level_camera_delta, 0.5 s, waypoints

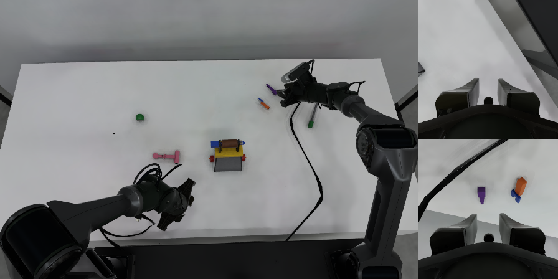R 234 878 538, -47 71 53, -77 -3 -64, 29. L -87 844 140, 17 99 2, -54 11 -83, 25. Camera 954, -2 93 38, 100 2 0

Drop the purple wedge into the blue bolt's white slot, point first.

R501520513502502499499 L498505495501503501501
